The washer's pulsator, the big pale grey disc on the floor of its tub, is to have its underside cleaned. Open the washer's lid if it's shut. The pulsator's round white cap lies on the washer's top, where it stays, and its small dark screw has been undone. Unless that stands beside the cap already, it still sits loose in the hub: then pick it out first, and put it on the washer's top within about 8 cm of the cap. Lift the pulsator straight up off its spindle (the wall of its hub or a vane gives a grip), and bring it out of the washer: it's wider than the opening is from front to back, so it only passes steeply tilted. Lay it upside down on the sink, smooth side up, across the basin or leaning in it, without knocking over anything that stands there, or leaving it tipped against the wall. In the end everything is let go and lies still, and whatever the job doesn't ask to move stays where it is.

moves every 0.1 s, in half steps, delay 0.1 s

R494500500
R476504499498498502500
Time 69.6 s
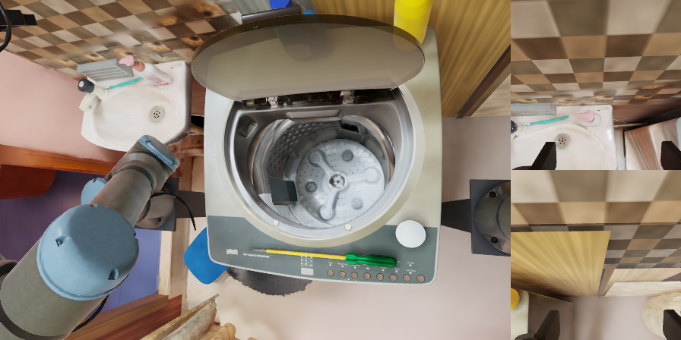C569 R591614335505589546600497496088 L329614344502589546600500495088

R448508495494494504500
R421514490490490509500
R397516481489488511500
R380518472487488511500
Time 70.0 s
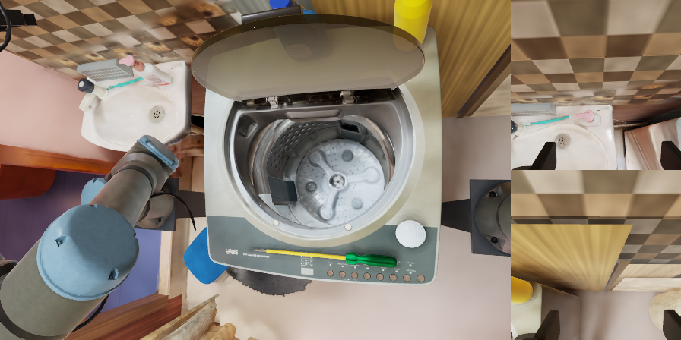C569 R579616333499591542600501501088 L329614344502589546600500495088

R368520459482486509500
R363522445480486507500
R362522431478484505500
R368520417478484503500
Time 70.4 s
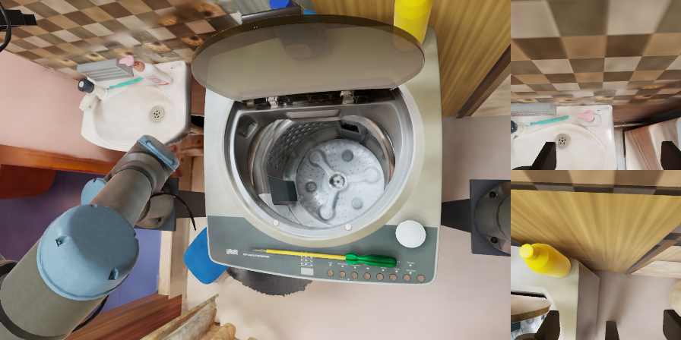C569 R555620324491595531599506509088 L329614344502589546600500495088

R377520406478484501500
R391518397480484497500
R406518393482484495500
R424518390484486491500
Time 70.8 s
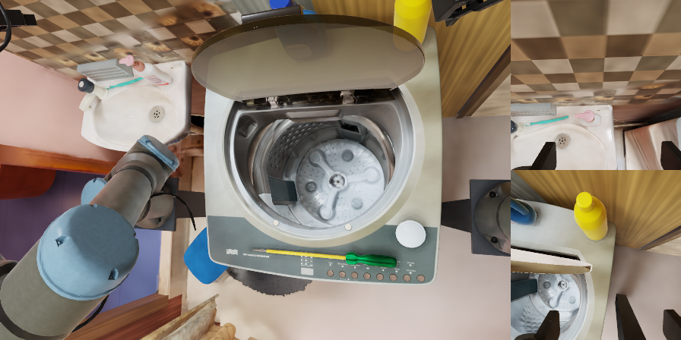C569 R535624306490598517598507518088 L329614344502589546600500495088

R438514393486488491500
R455514400487488489500
R467510412490488491500
R478508423491490490500
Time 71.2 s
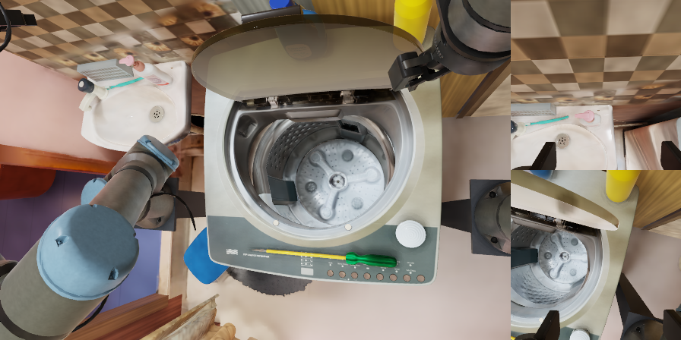C569 R525627288495600508597502525088 L329614344502589546600500495088

R485506437495494490500
R492504454498496492500
R497502472
R499498488
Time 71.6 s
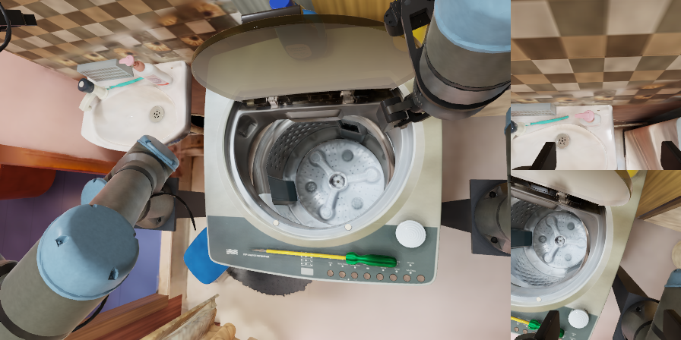C569 R523628279500600506596498529088 L329614344502589546600500495088

R500498496
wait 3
R490504501
R462518502502500498500
R420542504504500496500
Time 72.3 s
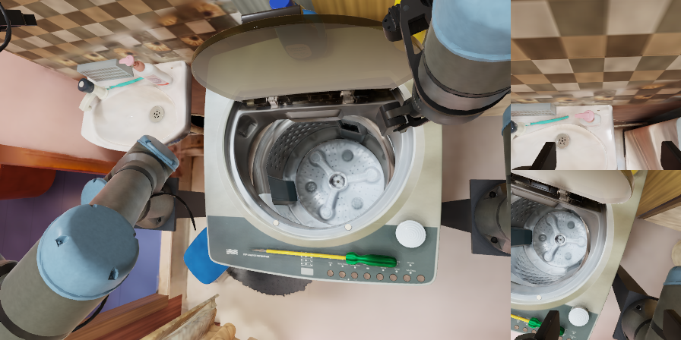C569 R522628278500600506596498529088 L329614344502589546600500495088

R384572506508500492500
R360600505512500491500
R348626500514500491500
R346650496516500491500
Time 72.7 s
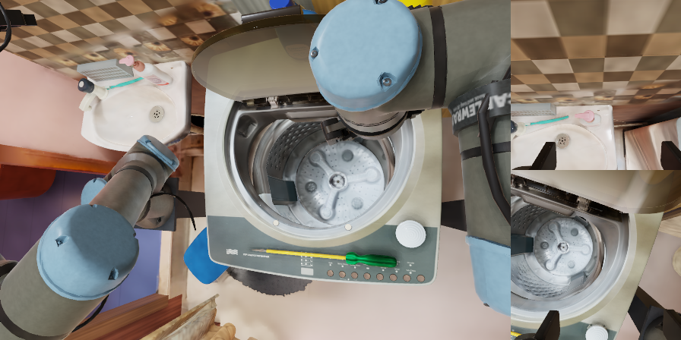C569 R498644279505599512596492528088 L329614344502589546600500495088

R355670489515500489500
R375682486517500489500
R397684483518498491500
R421678484516498493500
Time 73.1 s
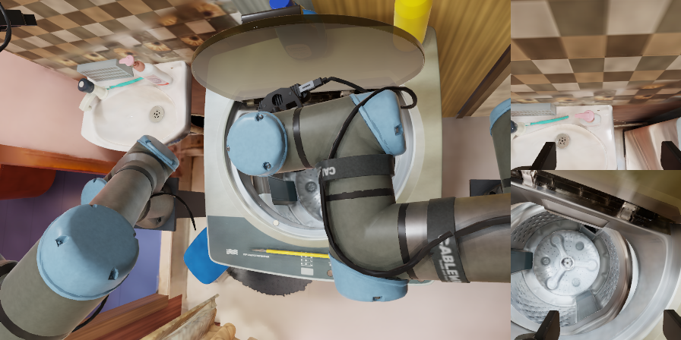C569 R474675277510597522595484527088 L329614344502589546600500495088

R443664485514498495500
R465640488512500495500
R480606491510500495500
R492566496506500498500
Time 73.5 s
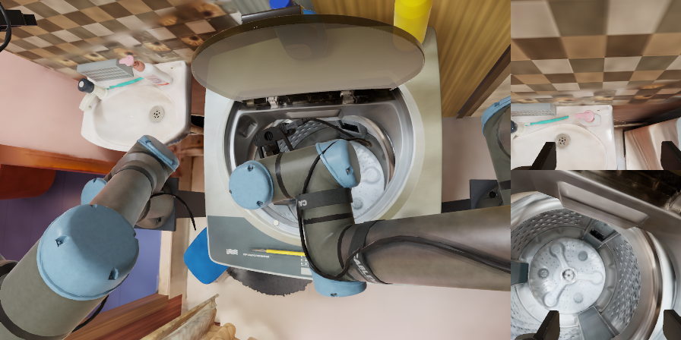C569 R466701275513595530594479526088 L329614344502589546600500495088

R498530498
R500508500
hold
hold
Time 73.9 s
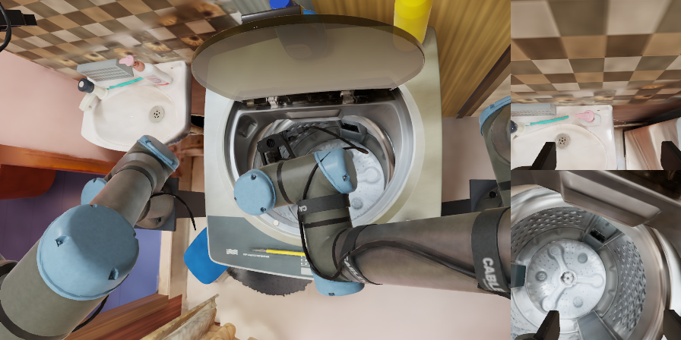C569 R466705275513594531594478526088 L329614344502589546600500495088

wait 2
R500510498498500498500
R494534492492502494500
R487572483482506491500
R481608477473510487500
R482640471465514486500
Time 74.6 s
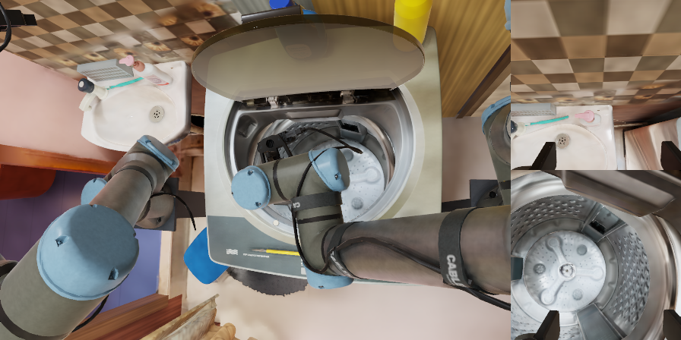C569 R464716272518596521594476526088 L329614344502589546600500495088

R484662469459516484500
R490676468455518484500
R496678470453518486500
R505674474455518490500
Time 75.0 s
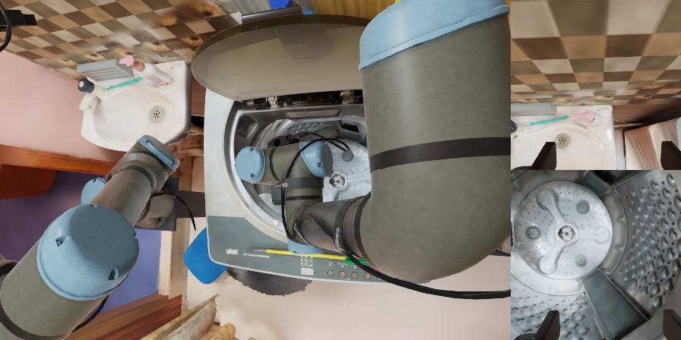C569 R462746266529596493594474522088 L329614344502589546600500495088

R513660475458518494500
R517636479464516496500
R517604483472514497500
R512564491482508499500
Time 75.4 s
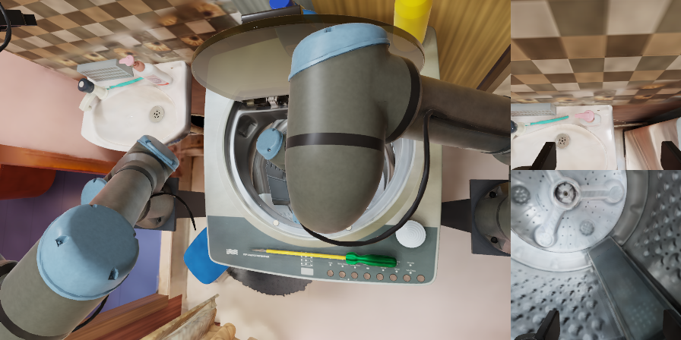C569 R464771262530590468595475519088 L329614344502589546600500495088

R506528496492504500500
R500506500
hold
hold
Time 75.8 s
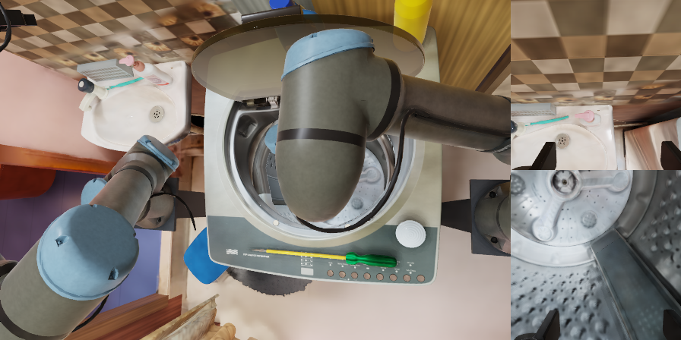C569 R465775262529589464595476518088 L329614344502589546600500495088

hold
R496512502
R484544509504502502500
R467590518506506506500
R457638528510510507500
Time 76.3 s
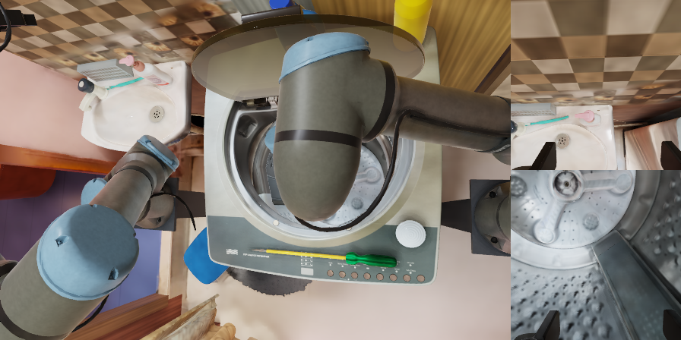C569 R462782263527590466596477516088 L329614344502589546600500495088

R458674532512512509500
R470700536515512511500
R484710537515514513500
R504710536513514513500
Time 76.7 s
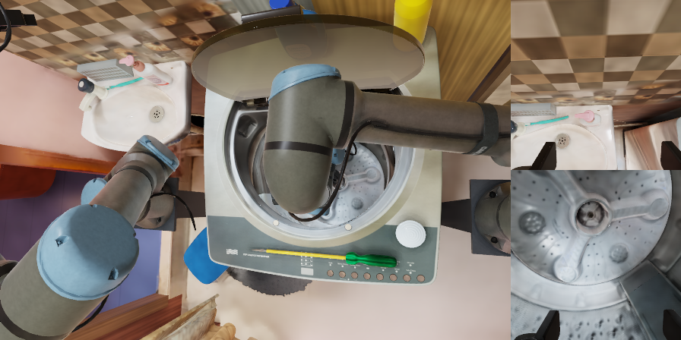C569 R456820270517595472599484506088 L329614344502589546600500495088

R520696531511514511500
R531670524510512509500
R533632518508510508500
R525582511506506506500
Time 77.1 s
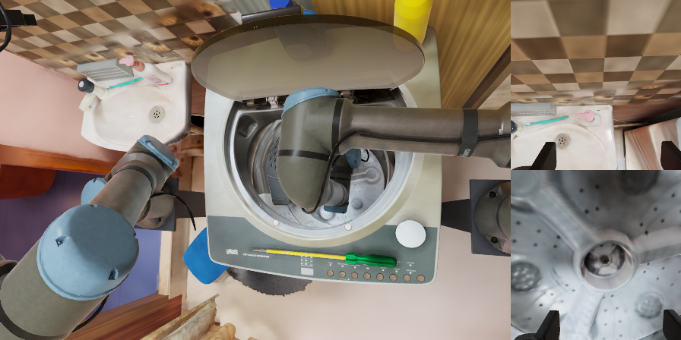C569 R460847274510597477599490499088 L329614344502589546600500495088

R512536505
R504508502
hold
hold
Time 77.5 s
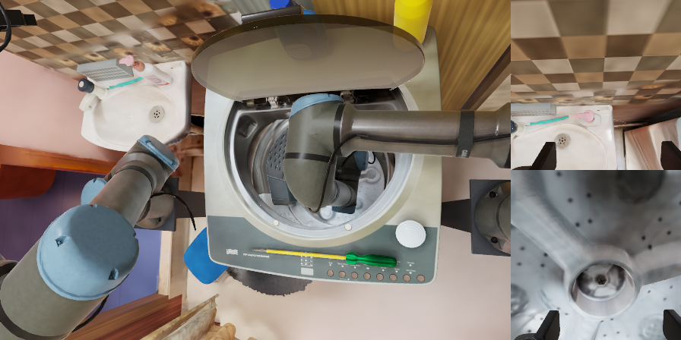C569 R461851275508597478600491497088 L329614344502589546600500495088

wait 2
R500502500500496500460
R500504500500492502460
R500506500500486502460
R500506498500486502460
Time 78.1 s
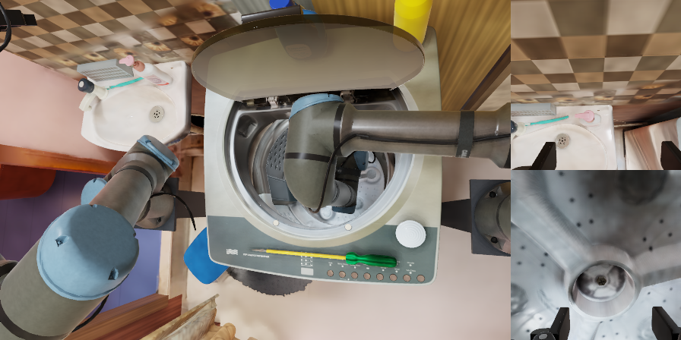C569 R461852275508597478600492501058 L329614344502589546600500495088

R498506498502486502461
R500506498502488502472
R498506500502488504481
R498506500500488504500
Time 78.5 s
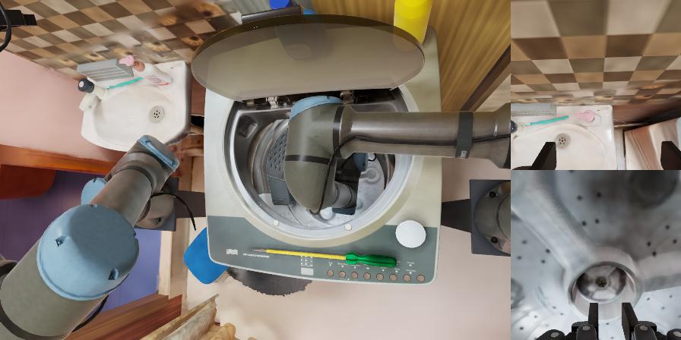C569 R461853275509598480599493509019 L329614344502589546600500495088

R498506500500486504500
R498506498500486502500
R498506498502486502500
R498506498502488502500
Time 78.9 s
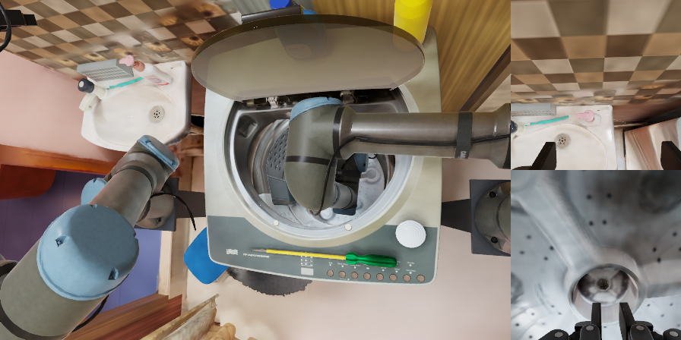C569 R461854275509598481598495517019 L329614344502589546600500495088

R500504500502486504500
R498504500500486504500
R498506500500486504500
R500506498502486502500
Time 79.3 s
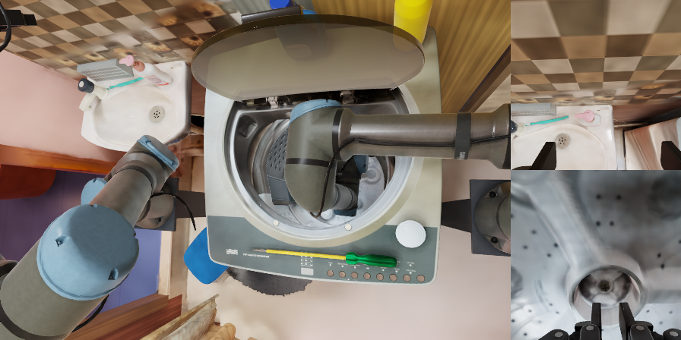C569 R461855275508598482597497526019 L329614344502589546600500495088

R500506498502486502500
R498504498502488502500
R498506500500488502500
R498506500500488504500
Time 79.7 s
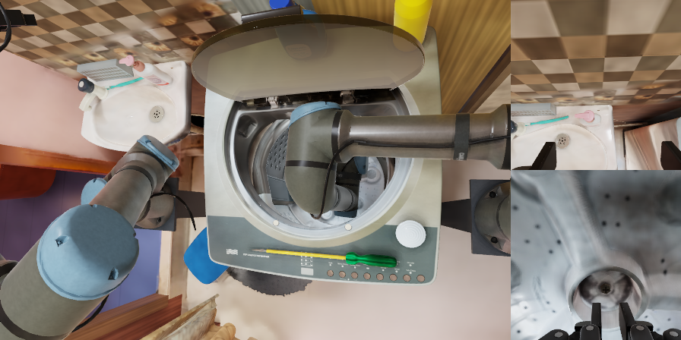C569 R461856275508598484594497533019 L329614344502589546600500495088

R498506500500486504500
R500506498502486504500
R500506498502486502500
R498504498502488502500
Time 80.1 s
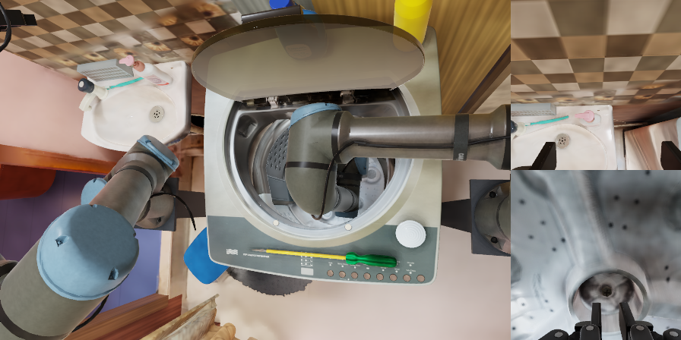C569 R461857275508599486591499541019 L329614344502589546600500495088

R498504500500492502500
R500504500
R498506500
R498506500
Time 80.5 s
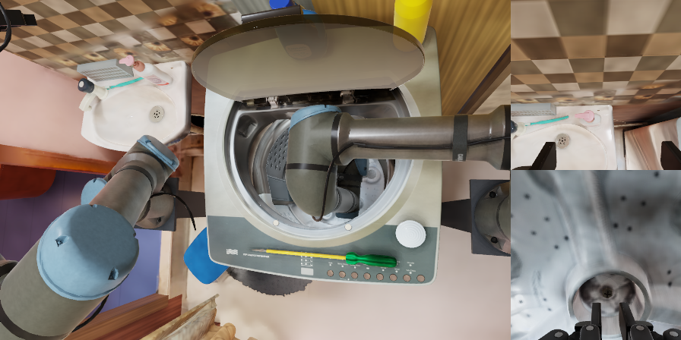C569 R461858275507599486590499544019 L329614344502589546600500495088

R498506500
R500506498
R500506498
R500506498
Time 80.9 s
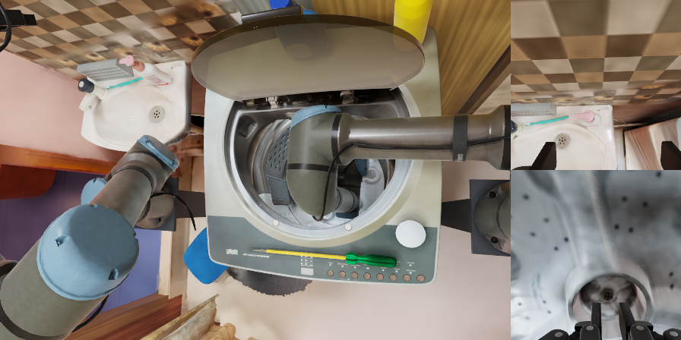C569 R461859275507599486590500544019 L329614344502589546600500495088

hold
R498504500
R498504500
R498506500
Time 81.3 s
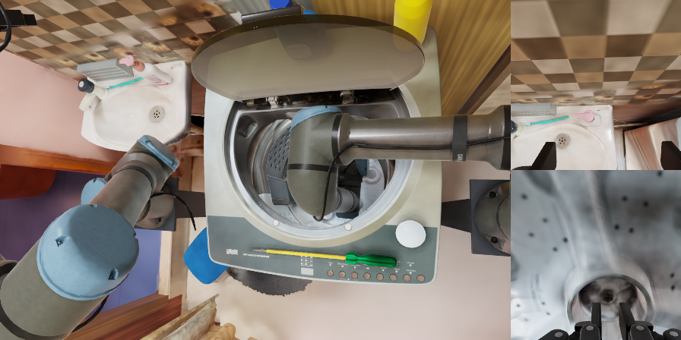C569 R461859275507599486590500544019 L329614344502589546600500495088

R500506498
R500506498
R500506498
R498504500
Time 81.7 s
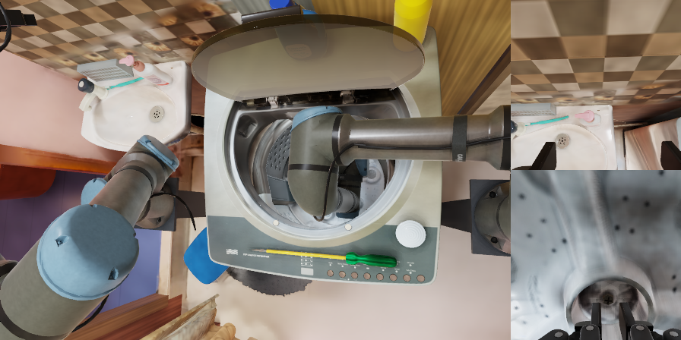C569 R461860275507599486590500544019 L329614344502589546600500495088

R500506500
hold
R500504498
R498504498
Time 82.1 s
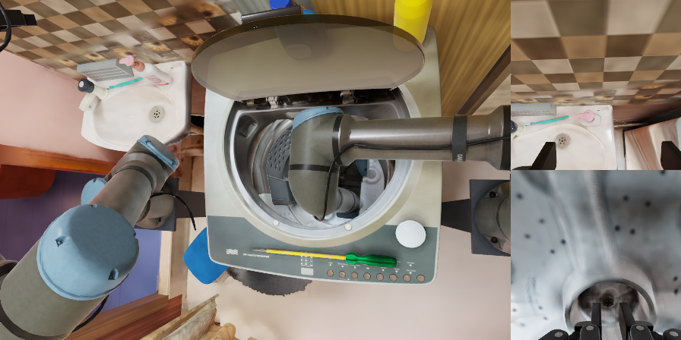C569 R461861275507599486590500544019 L329614344502589546600500495088

R498506498
R500506500
R500506500
R500504500
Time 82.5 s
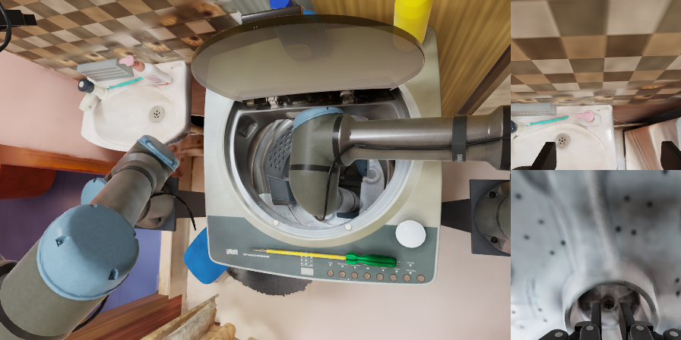C569 R461862275507599486590500544019 L329614344502589546600500495088

R498504498
R498504498
R498506498
R500504500
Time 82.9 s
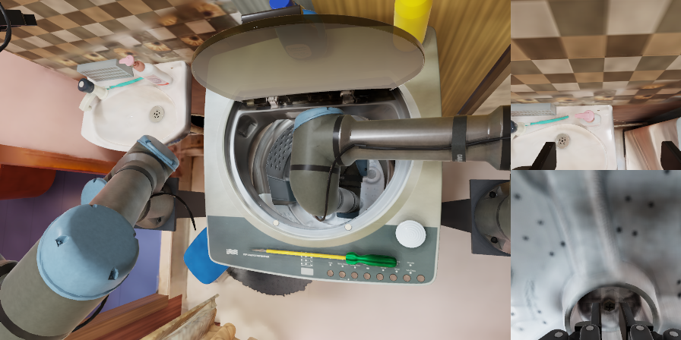C569 R461863275507599486590500544019 L329614344502589546600500495088

hold
R500502498
R500504498
R500504498
R500504500
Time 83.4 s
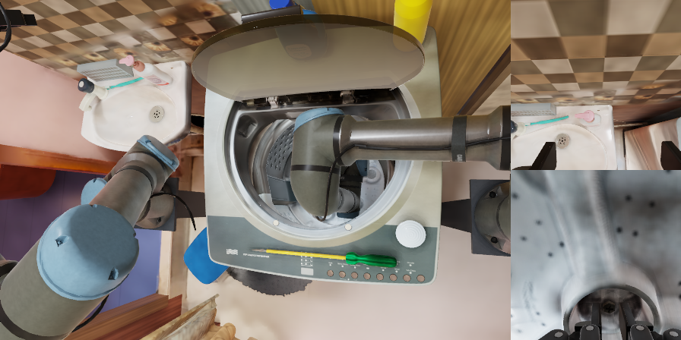C569 R461864275507599486590500544019 L329614344502589546600500495088

R500504500
R498504500
R498504500
R500504500
